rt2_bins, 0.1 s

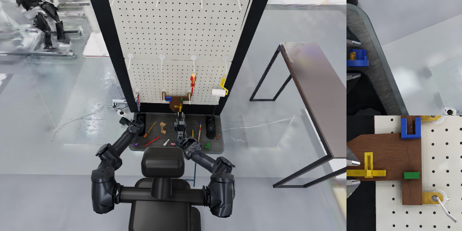R 604 -78 253, 100 -1 1, -1 -100 -2, 22. L 538 270 45, 10 24 -97, 92 -38 0, 40. Camera -149 -43 1369, 55 1 -83, 3 -100 1

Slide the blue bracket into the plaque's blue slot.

0 128 128 128 128 128 128 206 128 128 127 128 128 128 158
